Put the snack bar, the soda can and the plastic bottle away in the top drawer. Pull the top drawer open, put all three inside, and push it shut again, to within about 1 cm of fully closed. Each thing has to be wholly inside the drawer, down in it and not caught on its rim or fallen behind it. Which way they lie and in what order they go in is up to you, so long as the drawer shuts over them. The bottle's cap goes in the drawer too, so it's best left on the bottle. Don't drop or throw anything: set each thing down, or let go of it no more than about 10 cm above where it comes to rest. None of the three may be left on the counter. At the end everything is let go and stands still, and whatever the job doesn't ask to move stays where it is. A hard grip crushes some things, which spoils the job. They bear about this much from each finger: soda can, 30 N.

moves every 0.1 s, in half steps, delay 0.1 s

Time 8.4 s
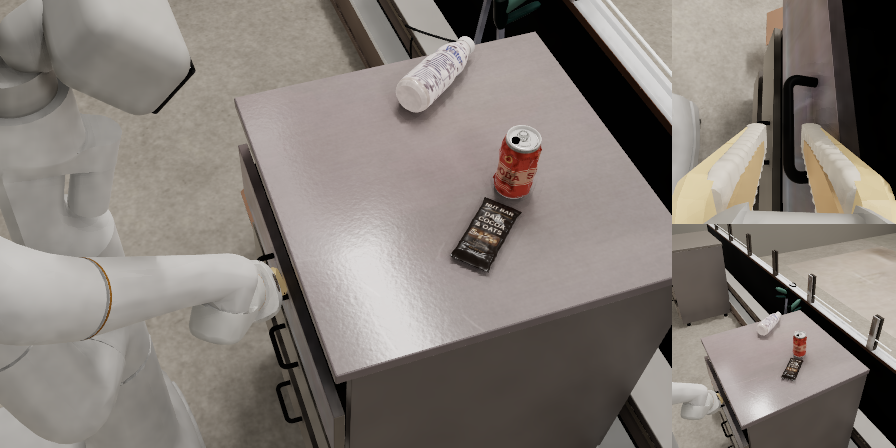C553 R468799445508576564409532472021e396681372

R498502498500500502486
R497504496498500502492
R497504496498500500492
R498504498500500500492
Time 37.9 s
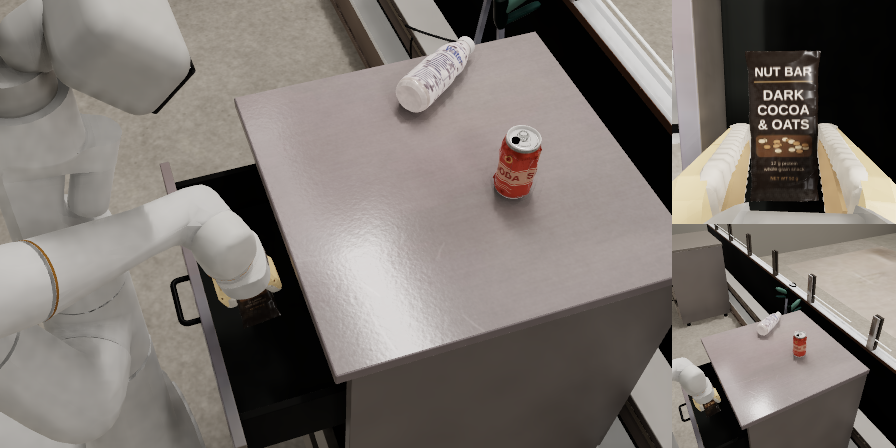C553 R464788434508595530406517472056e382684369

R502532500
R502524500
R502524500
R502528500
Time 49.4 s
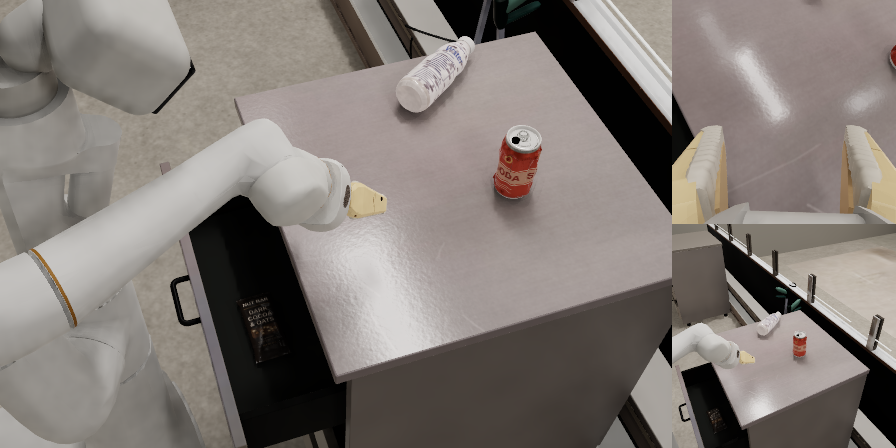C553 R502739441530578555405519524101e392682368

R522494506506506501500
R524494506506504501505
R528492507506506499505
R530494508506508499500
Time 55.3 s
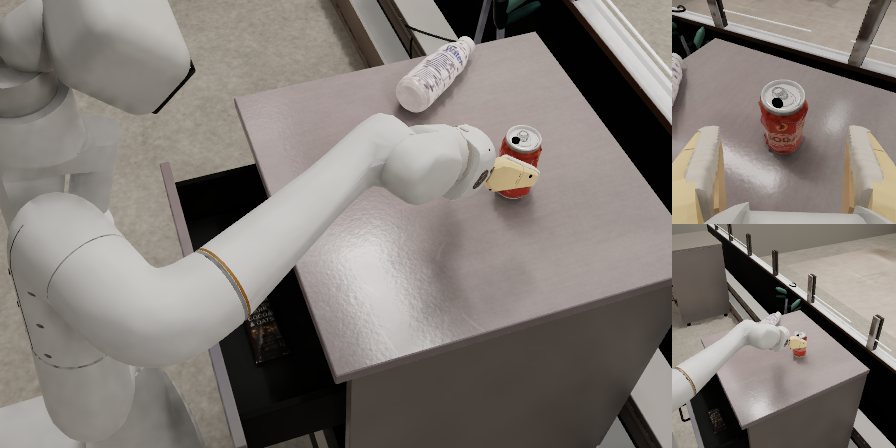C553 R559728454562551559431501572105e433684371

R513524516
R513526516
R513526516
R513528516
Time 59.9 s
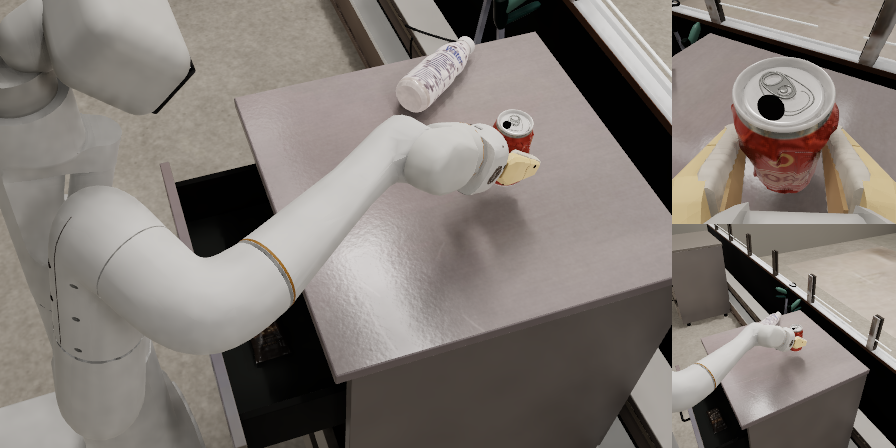C553 R565737463561553559430501571064e443686375

R476498482490496502500
R476500482490496502500
R476500484490494502500
R476502482490494502500
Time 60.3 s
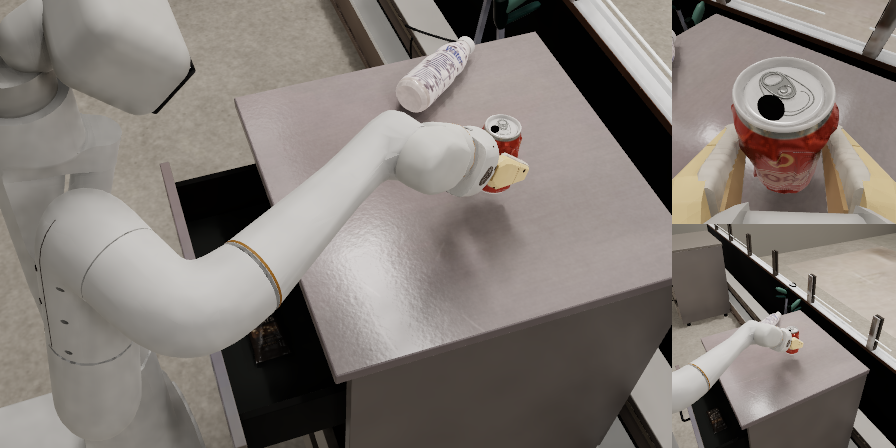C553 R560737459558558558427506568064e440685373

R474500483490494502500
R474500483490494502500
R476500484490496502500
R476502484490496502500
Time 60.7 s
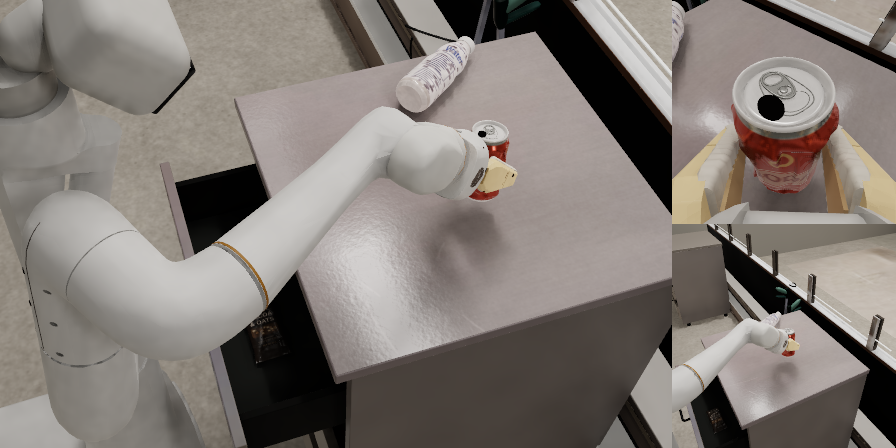C553 R555737456554563556424509564064e436685372

R475502485488494502500
R474502483488494502500
R475500485490494502500
R476500484490496502500
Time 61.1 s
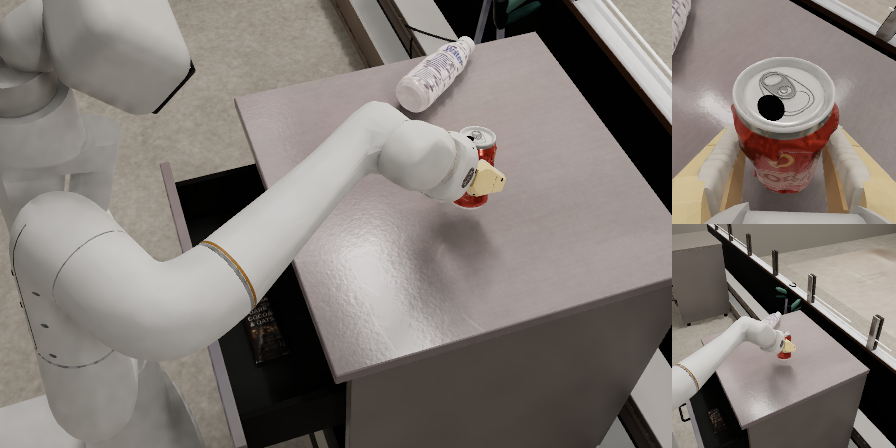C553 R550737453551569552421513559064e433684372

R476502484490496502500
R475502485490494502500
R474504483490494502500
R474504483488494502500
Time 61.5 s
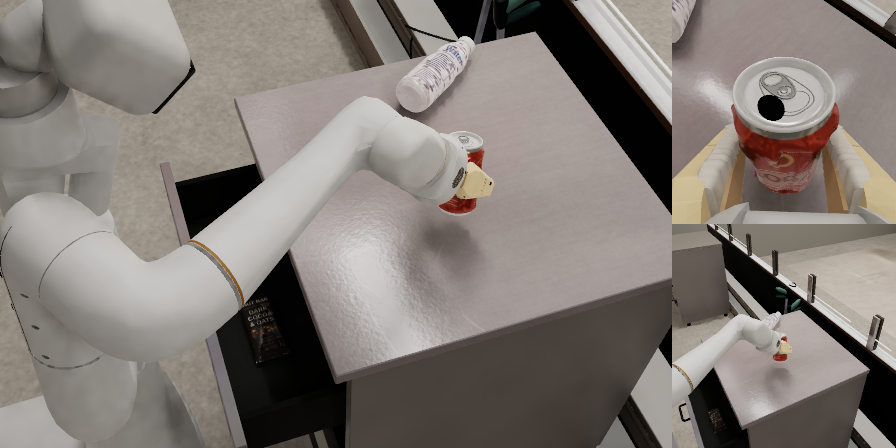C553 R545738450547573549418516555064e430684371

R475502485488494502500
R475500487490494502500
R475502487490494502500
R474502483490494502500
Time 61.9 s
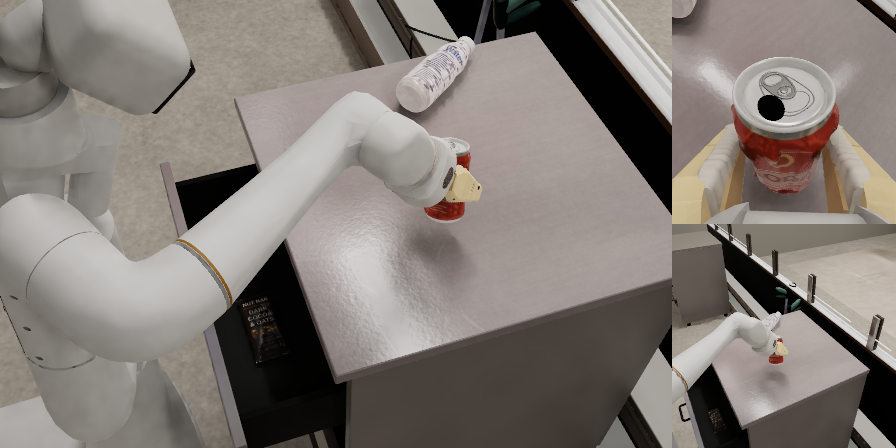C553 R540738447544577545416519550064e427683370

R474502483490494502500
R476502484490496502500
R475504485490496502500
R475504485488494502500
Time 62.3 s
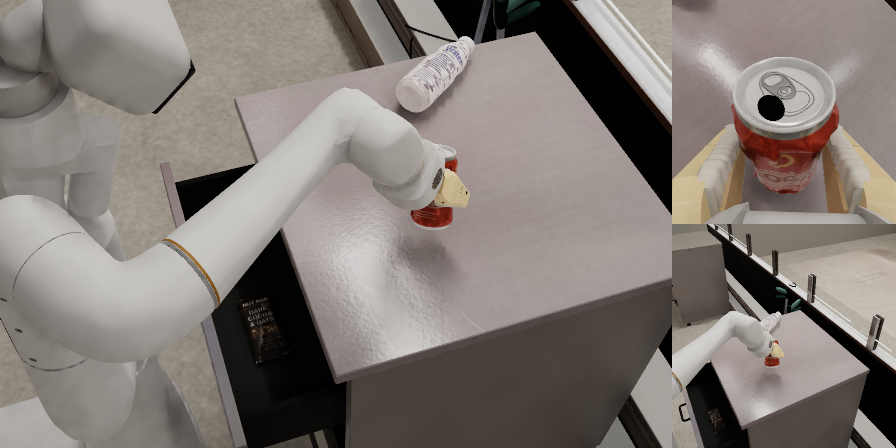C553 R535739443541581541413521545064e424683370

R474502483488494502500
R476500484490494502500
R475502485490494502500
R475504485490494502500
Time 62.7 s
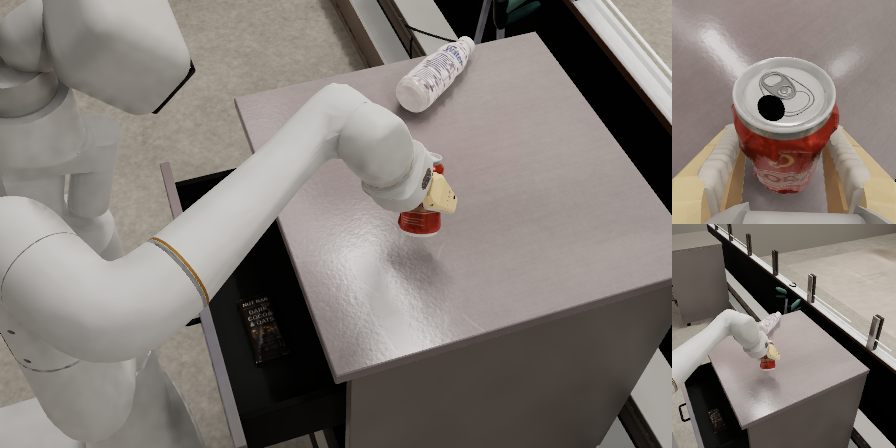C553 R530739440538585537411523540064e421682369

R479502488492496502500
R479502488492496502500
R476504484490494502500
R474504483488494502500
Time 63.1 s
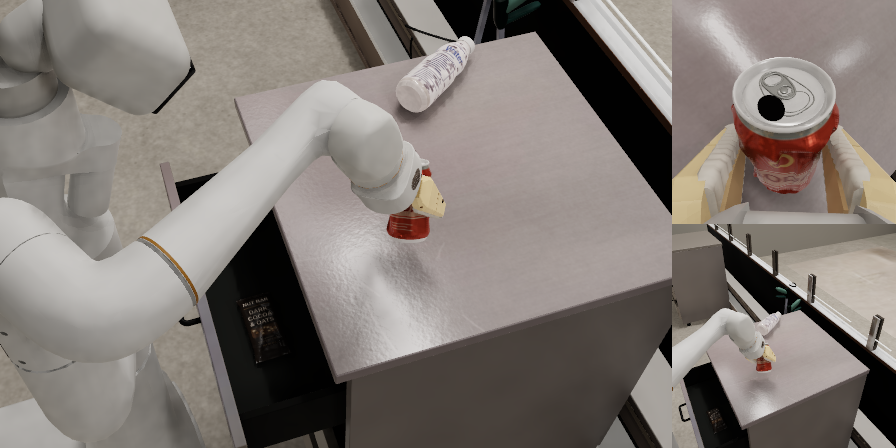C553 R525739437535588532409524535064e419682369

R475504485490496502500
R476504484490496502500
R474504483488494502500
R476504484490494502500
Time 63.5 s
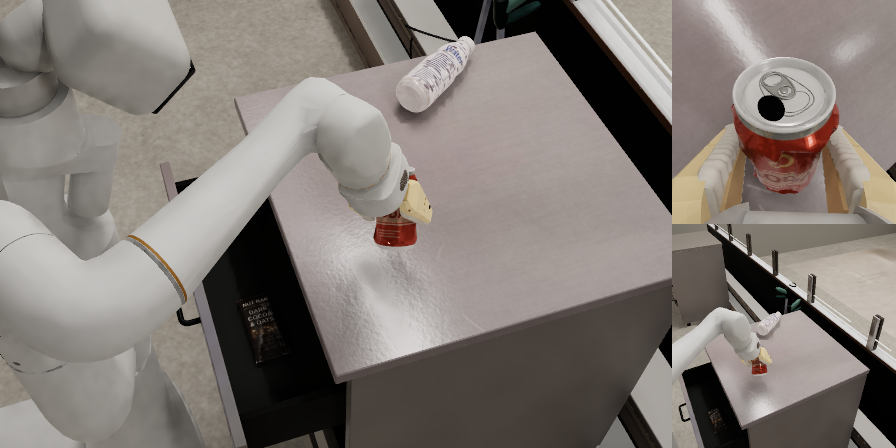C553 R520740434533591527408525529064e416682369

R479504486492496502500
R476504484490496502500
R474504483490494502500
R474504483490494502500
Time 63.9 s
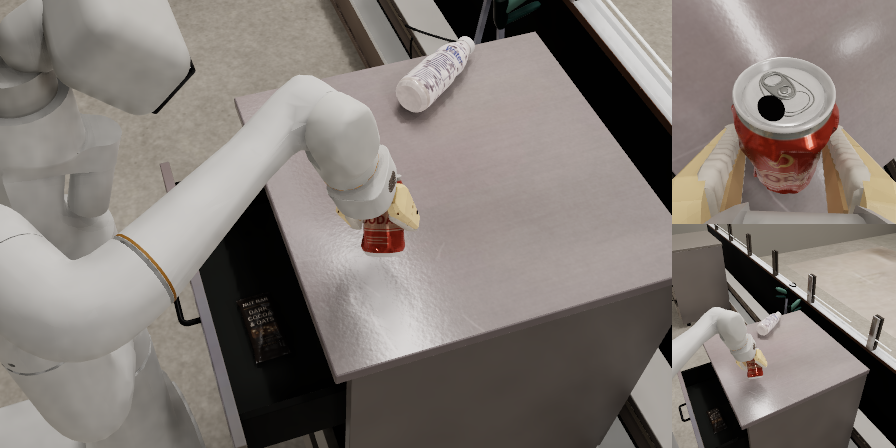C553 R515741431530593522406525524064e413682368

R474504483490496502500
R475504485490496502500
R476504482490494502500
R485502489494496501500
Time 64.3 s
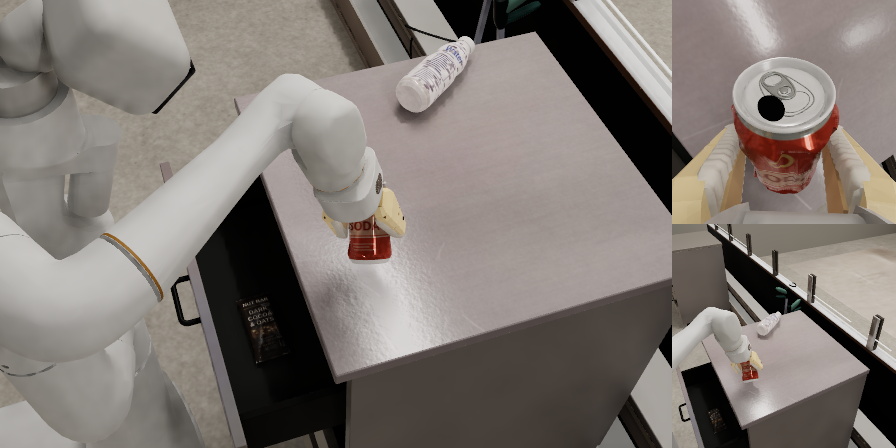C553 R510741428528595517405525519064e410682368

R486502491494498501500
R479506486490496502500
R474506483490494502500
R474504483490494502500
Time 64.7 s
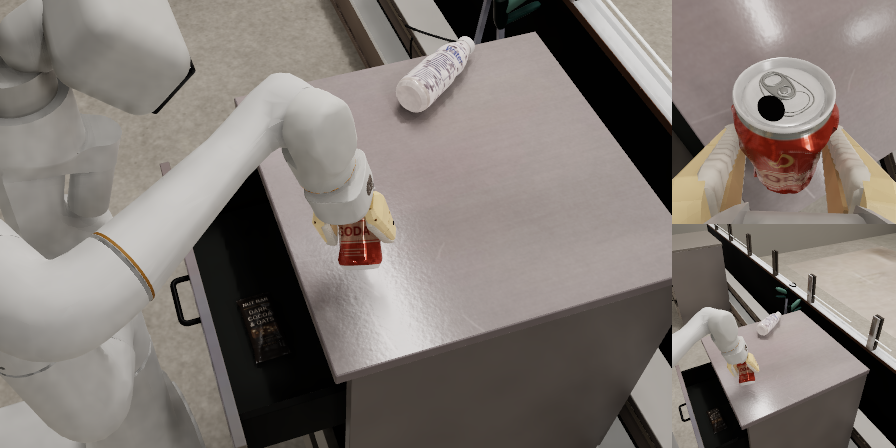C553 R507742425526596512404525514064e408682368

R474504483490496502500
R476504484490496500500
R476504482490494500500
R485502489494496501500
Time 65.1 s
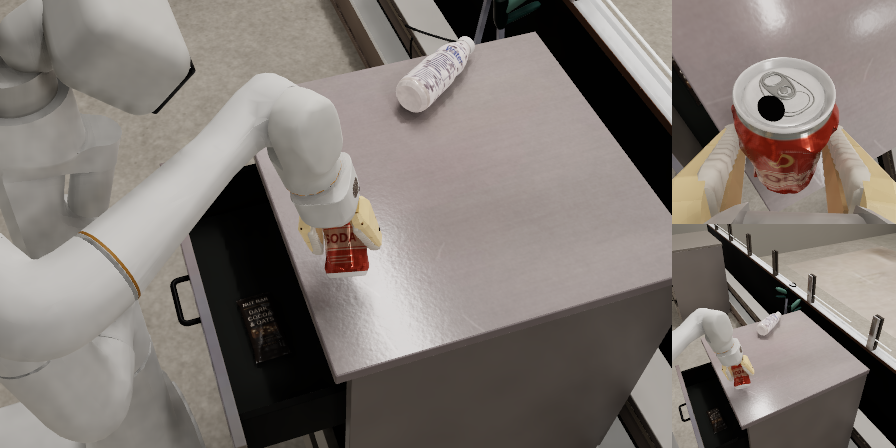C553 R501743422525597507403524509064e404682367

R484502489494498501500
R479504486490496502500
R474504483490494502500
R476504482490494502500
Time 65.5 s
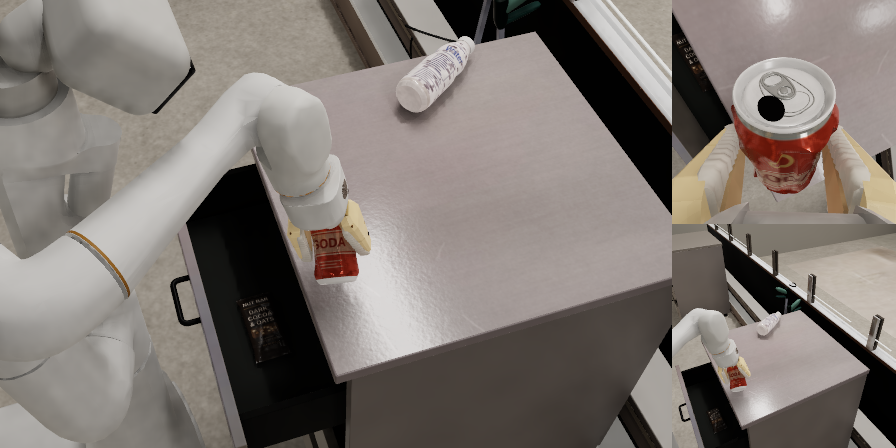C553 R498743420524597502403524504064e401682367

R474504483490496502500
R475504485490496502500
R476504482490494502500
R485502489494496501500
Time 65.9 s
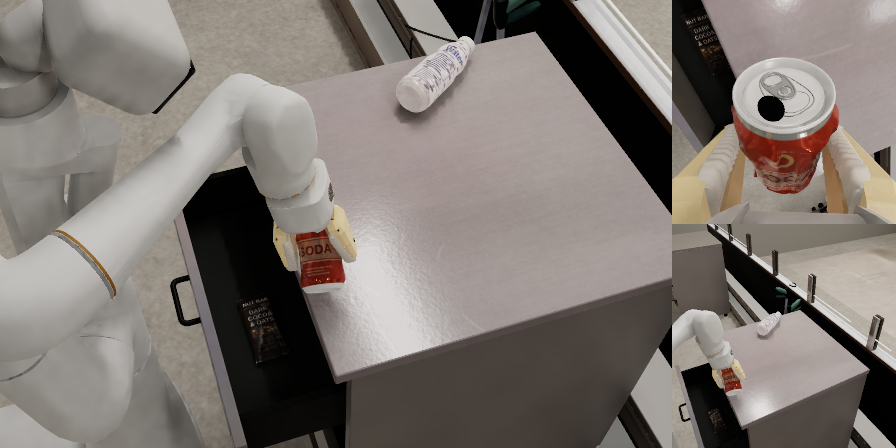C553 R492744417522597496402522499064e398682367

R485502489494498501500
R479504486490496502500
R474504483490496502500
R474504483490494502500
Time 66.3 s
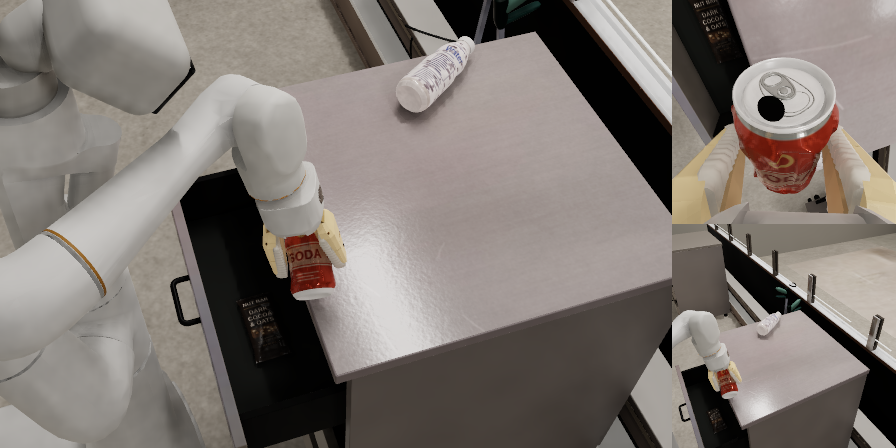C553 R489744414521597492402521495064e395683367

R474504483490494502500
R474504483490496502500e472498512
R474504483490496502500e470498514
R478510480490496502500
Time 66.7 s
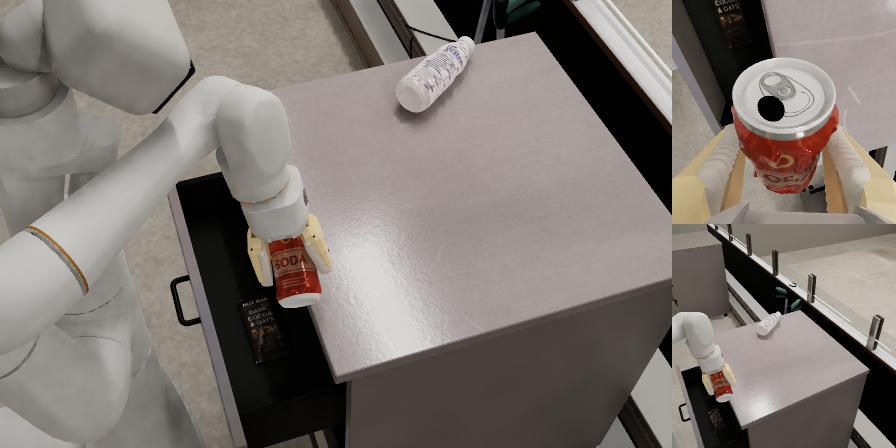C553 R483745411520597486402519489064e391683367

R478514482488496502500
R478516484488496502500
R479516486488494502500
R479516486488494500500
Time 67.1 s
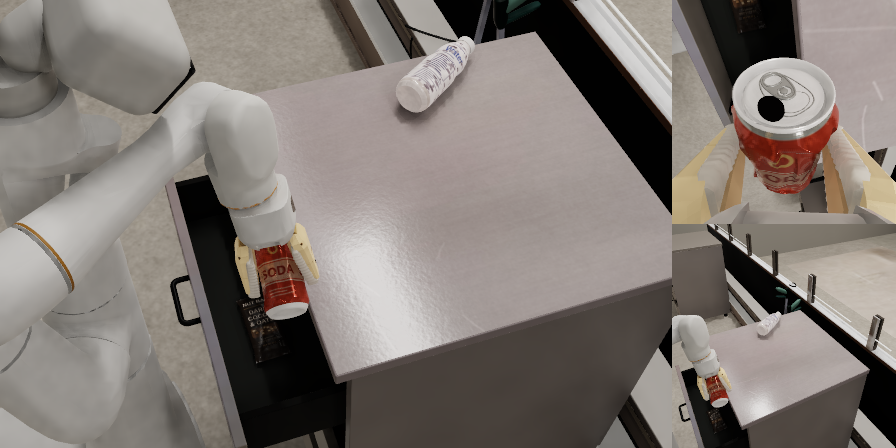C553 R479747408519596479403516484064e387683369

R479516486490494500500e472500514
R483512487492496502500e473498518
R489518488492498502500
R492526491492498502500
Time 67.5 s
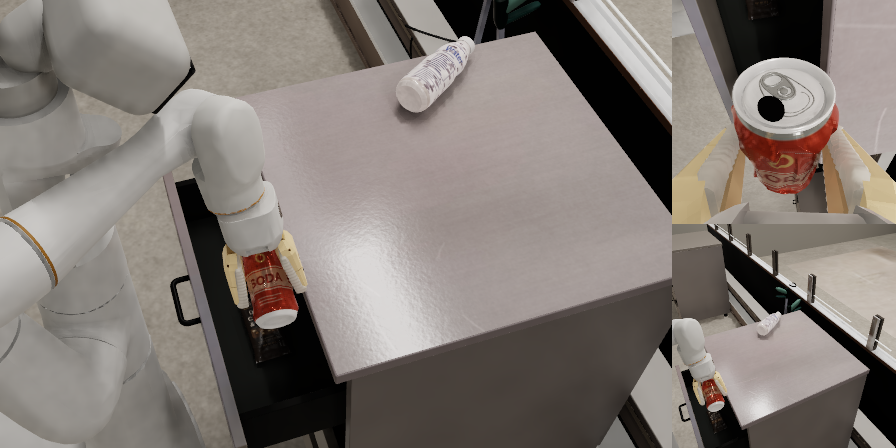C553 R475750406519595474403514479064e383683370

R493530495492496502500
R493530495492496502500
R493530495492496502500
R493528497494496501500e496496513
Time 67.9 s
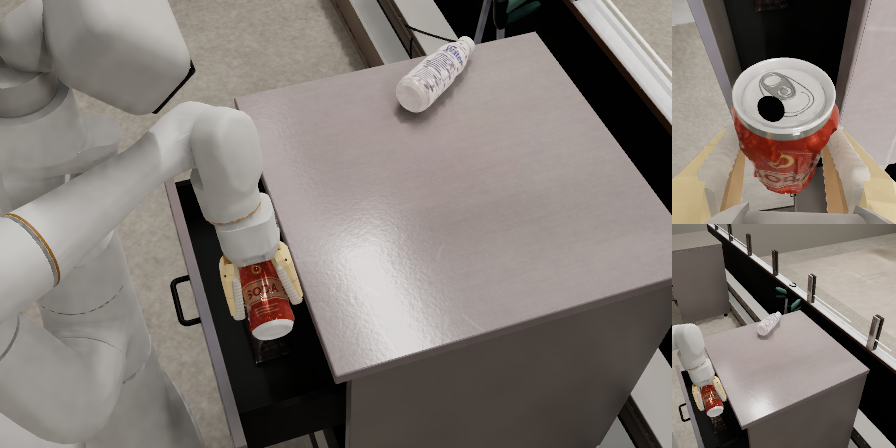C553 R473756405519593469404511476064e383683371

R495528497494496501500e495496513
R494524491494498501500
R497526495
R500528498496498501500
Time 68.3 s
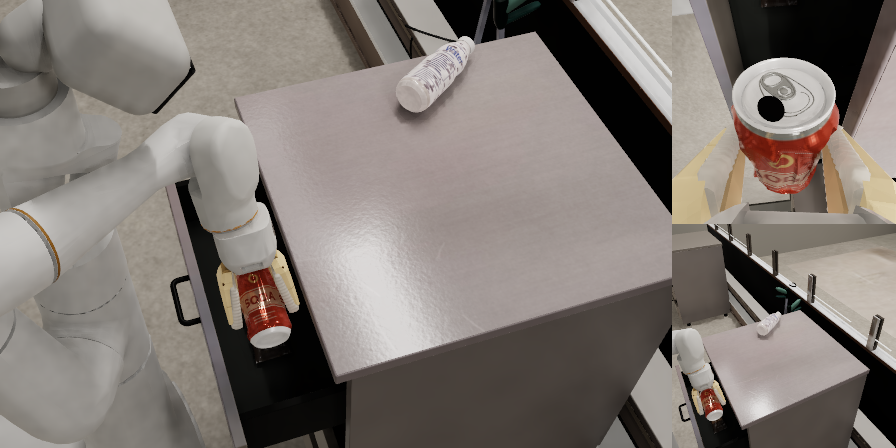C553 R472761404519592466404510473064e382683373

R500530498
R500532498496498501500
R500532498
R500532500496498501500
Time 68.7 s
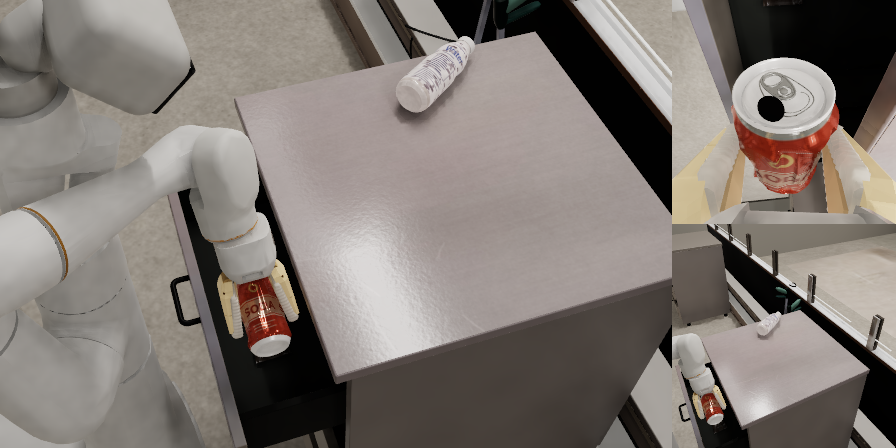C553 R472767404519591464404509472064e384682374

R500530500
R500524500496498503500
R502524500
R502530500
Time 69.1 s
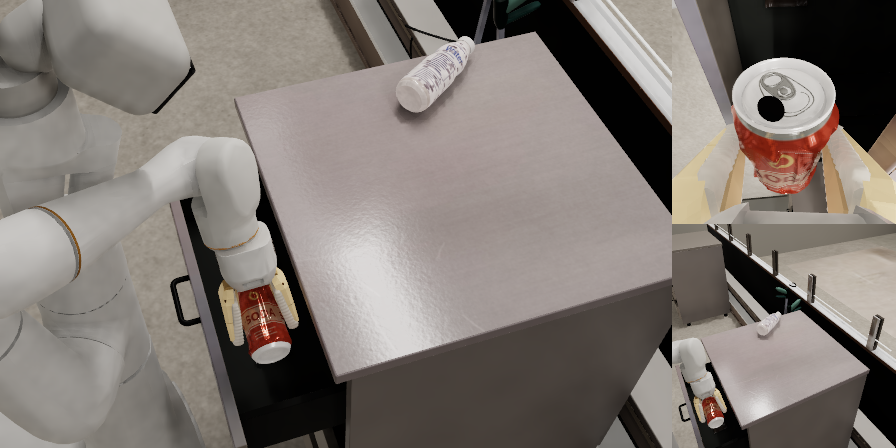C553 R472772404519591462405508471064e387682374

R502532500e511496506
R504532499
R503532495
R502532498
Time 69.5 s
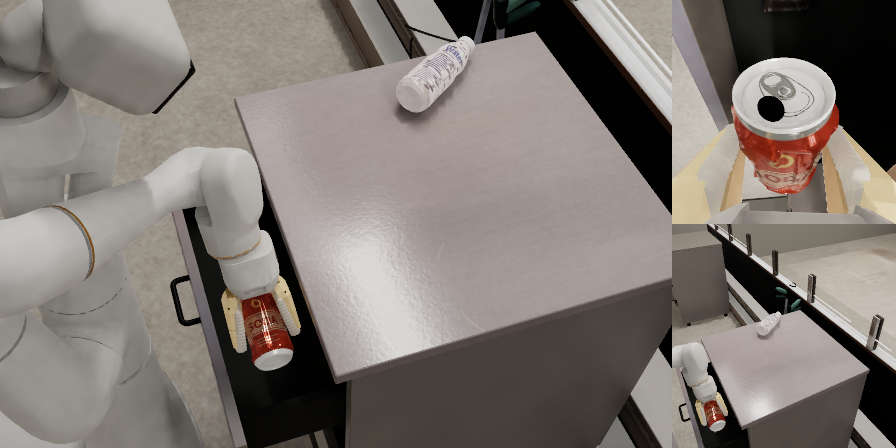C553 R472778404519591462405508471064e390681375

R502532500
R502524500
R502524500
R502530502
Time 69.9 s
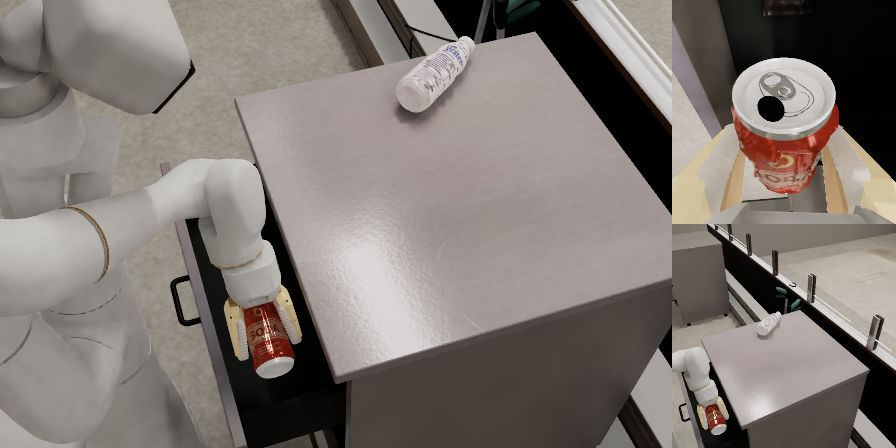C553 R473783404519591462405507471064e394681375

R502532502
R502532500
R502532500
R502532500
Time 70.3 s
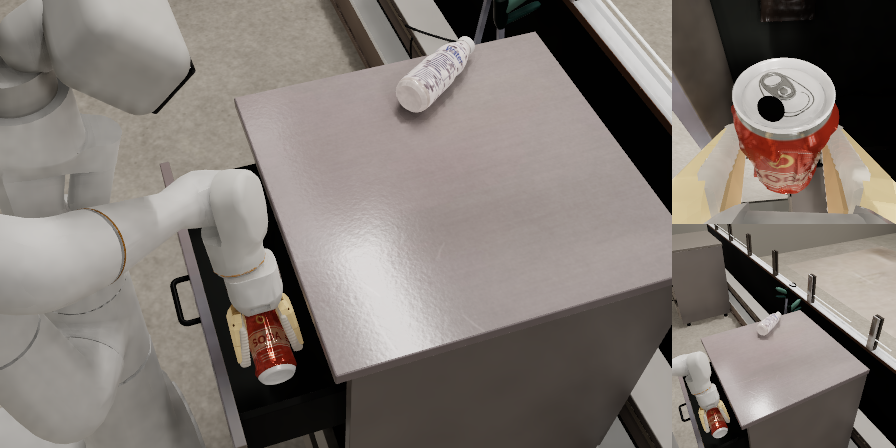C553 R473789404519591462405508471064e398681375

R502532502
R502526502
R502526502
R502530500
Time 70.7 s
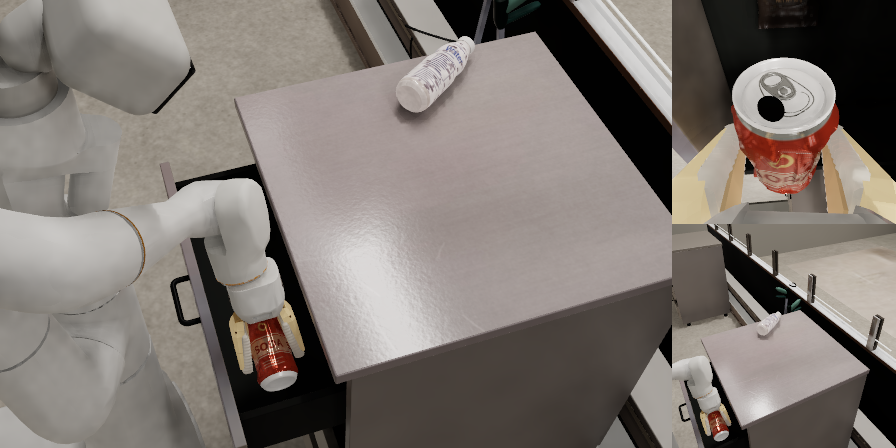C553 R473794405519591462405508471064e403681375

R500532500
R500530500
R502528502
R502528500
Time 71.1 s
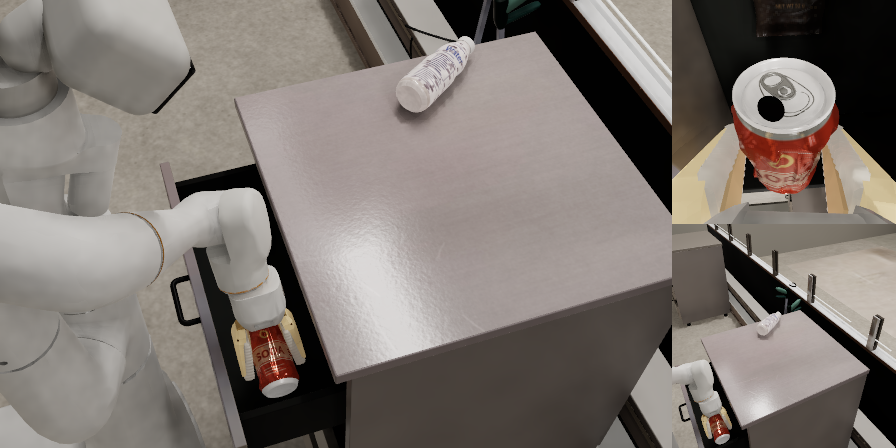C553 R474800405519591462405508471064e408681376

R500526500
R500522500
R500520502
R500514502
